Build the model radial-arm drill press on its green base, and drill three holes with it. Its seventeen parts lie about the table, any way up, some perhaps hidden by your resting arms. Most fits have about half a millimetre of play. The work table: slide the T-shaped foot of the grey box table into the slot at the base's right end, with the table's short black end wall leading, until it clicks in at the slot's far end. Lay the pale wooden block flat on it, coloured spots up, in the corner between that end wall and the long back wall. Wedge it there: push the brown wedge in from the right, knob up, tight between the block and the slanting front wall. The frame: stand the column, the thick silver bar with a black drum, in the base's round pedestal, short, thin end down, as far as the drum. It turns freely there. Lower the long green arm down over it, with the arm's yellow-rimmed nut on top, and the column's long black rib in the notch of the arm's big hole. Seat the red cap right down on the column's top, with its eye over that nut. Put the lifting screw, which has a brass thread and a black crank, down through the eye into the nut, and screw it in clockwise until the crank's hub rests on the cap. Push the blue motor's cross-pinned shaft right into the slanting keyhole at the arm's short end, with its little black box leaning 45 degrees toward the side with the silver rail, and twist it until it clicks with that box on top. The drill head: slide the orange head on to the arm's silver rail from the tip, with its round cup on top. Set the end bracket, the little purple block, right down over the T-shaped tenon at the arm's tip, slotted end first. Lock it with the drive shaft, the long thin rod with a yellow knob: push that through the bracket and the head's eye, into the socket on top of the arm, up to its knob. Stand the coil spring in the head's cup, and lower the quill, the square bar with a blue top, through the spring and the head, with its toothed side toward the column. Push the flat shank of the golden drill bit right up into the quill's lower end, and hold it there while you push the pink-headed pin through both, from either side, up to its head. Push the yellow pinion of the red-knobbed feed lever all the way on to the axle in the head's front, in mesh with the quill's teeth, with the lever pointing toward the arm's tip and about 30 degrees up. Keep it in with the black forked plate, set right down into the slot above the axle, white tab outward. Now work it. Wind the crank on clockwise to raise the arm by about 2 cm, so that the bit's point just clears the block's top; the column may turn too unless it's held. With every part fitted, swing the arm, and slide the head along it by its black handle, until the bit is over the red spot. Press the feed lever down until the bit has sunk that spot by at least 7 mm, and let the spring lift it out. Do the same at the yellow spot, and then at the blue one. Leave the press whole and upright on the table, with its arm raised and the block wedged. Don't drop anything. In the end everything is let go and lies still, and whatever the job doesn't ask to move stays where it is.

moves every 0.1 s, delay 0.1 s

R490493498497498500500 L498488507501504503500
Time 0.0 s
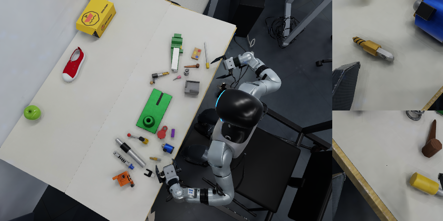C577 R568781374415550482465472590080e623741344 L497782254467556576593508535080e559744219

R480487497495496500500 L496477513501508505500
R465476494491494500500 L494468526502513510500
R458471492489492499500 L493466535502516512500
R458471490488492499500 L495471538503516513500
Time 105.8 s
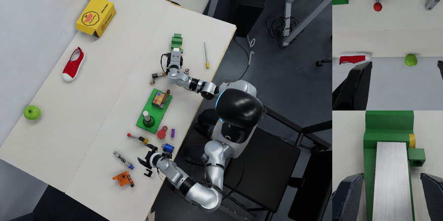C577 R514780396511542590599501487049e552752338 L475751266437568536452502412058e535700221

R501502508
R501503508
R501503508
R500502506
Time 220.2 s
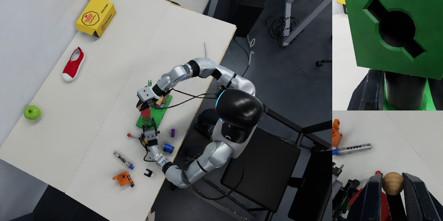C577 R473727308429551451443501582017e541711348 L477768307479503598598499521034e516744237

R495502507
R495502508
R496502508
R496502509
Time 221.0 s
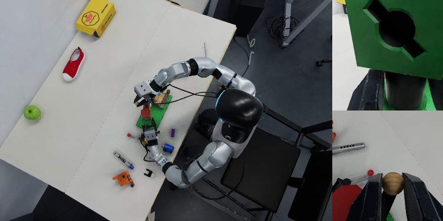C577 R471727313430551451443501582017e542710348 L477768307479503598598499521034e516744237

R500502509
R500502509
R501502509
R502502509
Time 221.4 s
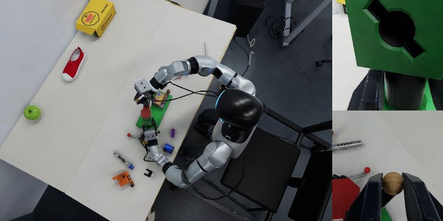C577 R471728316430551451443501582017e543710349 L477768307479503598598499521034e516744237

R503502509
R504502507
R505502507
R505502507
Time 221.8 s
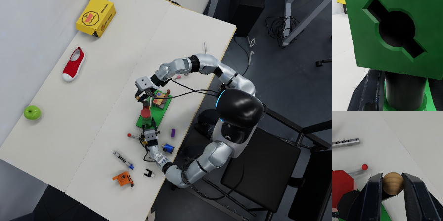C577 R473728319430551451443501582017e544710351 L477768307479503598598499521034e516744237

R506502506
R506502506
R507503507
R507502506
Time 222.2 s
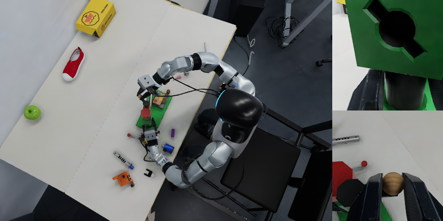C577 R475728321430551450443500582017e546711354 L477768307479503598598499521034e516744237

R508502505
R508502504
R505502503
R502501502
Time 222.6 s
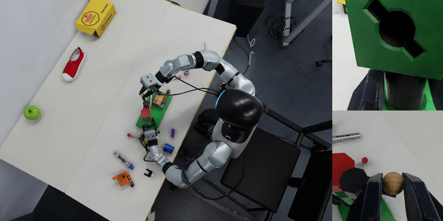C577 R477728322430551451443500582017e547711356 L477768307479503598598499521034e516744237

R501502501
R501502501
R501502502
R501502502
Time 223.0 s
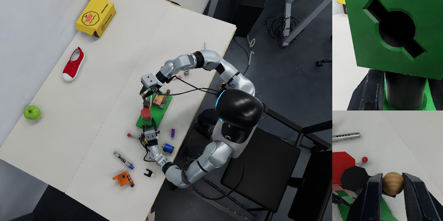C577 R477728322429551451443500582017e548712356 L477768307479503598598499521034e516744237

R500501501
hold
hold
hold
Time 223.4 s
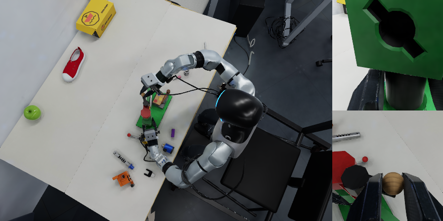C577 R477728322430551451443501582019e548712356 L477768307479503598598499521035e516744237

R500501500500500500525 L500502499499500500525
R500501500500500500525 L500504498498500499525
R500500499500500500520 L500505498498500499522
L500507498498499498505
L500506499
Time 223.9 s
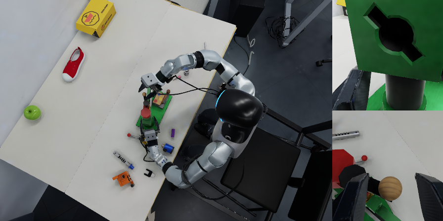C577 R477729323430552452444501583040e548712356 L477767307480502598598500520058e516743237

R500498499 L500506499
R500498499 L500506500
L499506499
L499505499
L500504500
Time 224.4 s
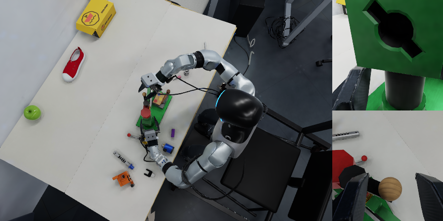C577 R477729323429552451444501583040e548712356 L477768307480503598598499520058e517744237

L501503500
hold
hold
hold
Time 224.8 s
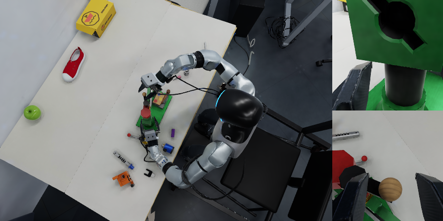C577 R477728323429551451444501583040e549711357 L477769306479504598598499521058e517742235

hold
R508494505 L501495488
R516488511 L503490477
R524489509502496502500 L513485471499497500500
R527493502503492504500 L520481473500494499500
R527497496504489505500 L527482476499493498500
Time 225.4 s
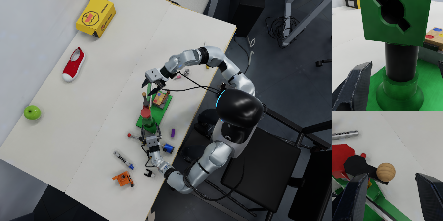C577 R484725327429551451442498581040e553711360 L480767297475508596597498525058e520737229

R525499493505488506500 L531483480499492498500
R522501491505488507500 L533486481498491498500
R520502492506489507500 L535488481497491497500
R520502492506489507500 L535491481497489497500
